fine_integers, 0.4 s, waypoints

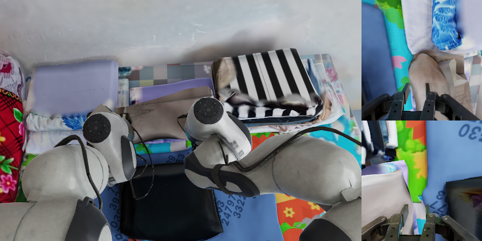R 640 11 85, 26 3 -97, -96 8 -26, 36. L 670 223 80, 43 -10 -90, 90 -1 43, 35. Camera 120 83 1106, 51 -2 -86, -5 -100 0
63980,1101,8496,-19783,21444,-2230,3620,66958,22261,8021,19675,18987,3420,3520

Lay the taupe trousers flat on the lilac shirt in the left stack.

65109,1737,8039,-19465,21535,-2099,3590,67000,22049,7927,19755,18981,3405,3568
